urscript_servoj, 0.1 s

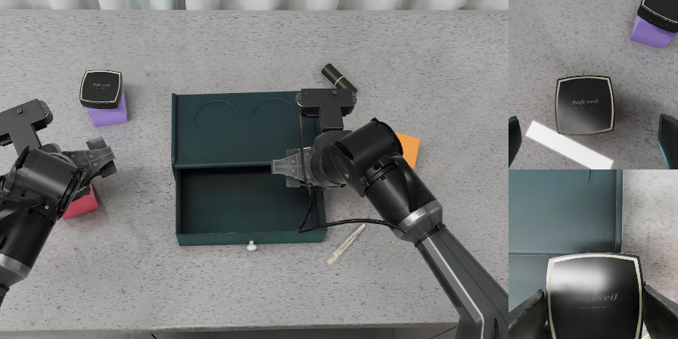R joints 31 91 -87 -7 68 28, 351 -123 121, 38 7 -92, 7 -100 -5, 67. L joints -20 81 -78 22 68 -53, 339 250 147, 48 23 -85, 42 -91 -1, 99. Camera -1 6 854, 43 -4 -90, -4 -100 3
servoj([0.5451, 1.5942, -1.5259, -0.1158, 1.1912, 0.4804]) # right
rq_move(82) # right
servoj([-0.3558, 1.4172, -1.3575, 0.3881, 1.1871, -0.9324]) # left
rq_move(0) # left

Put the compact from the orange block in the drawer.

servoj([0.6851, 1.6283, -1.5276, -0.1940, 1.1854, 0.6558]) # right
rq_move(118) # right
